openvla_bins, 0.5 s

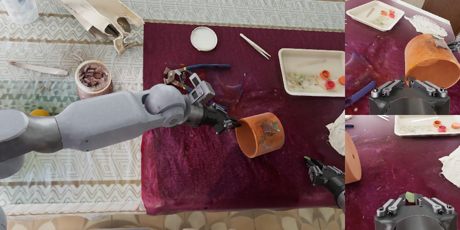R 417 137 959, -14 -37 92, 99 1 15, 19. L 198 28 938, 74 18 65, 32 76 -57, 7. Camera 886, 14 -35 -93

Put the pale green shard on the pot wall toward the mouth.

124 107 78 149 126 127 39 128 128 128 128 128 128 11
